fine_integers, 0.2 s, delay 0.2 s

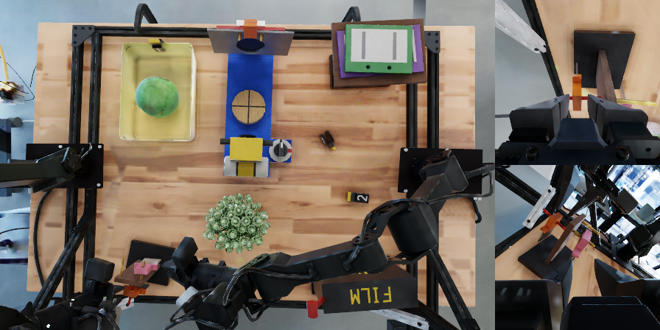R -229 175 138, 0 92 -40, 81 23 53, 24. L -292 294 127, -10 -27 -96, 98 -17 -6, 19. Camera -14 -5 737, 3 2 -100, 2 -100 -2
-22865,17465,13778,-10451,-20199,-13317,2399,-29238,29429,12683,22700,19313,-3800,1905

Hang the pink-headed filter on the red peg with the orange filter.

-22867,17466,13780,-10456,-20185,-13321,2448,-28517,29295,15096,22497,19489,-3485,1775
